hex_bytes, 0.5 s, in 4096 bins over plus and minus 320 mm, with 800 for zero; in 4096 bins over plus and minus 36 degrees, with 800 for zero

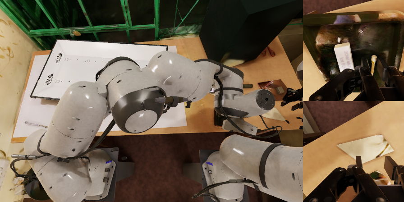R 611 712 253, -6 99 -11, -89 0 46, 44. L 358 814 250, 3 98 17, -98 -1 22, 23. Camera 833, -4 93 38, 100 4 0

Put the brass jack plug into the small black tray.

80080080080080080081D7B58486078177FF8078F3
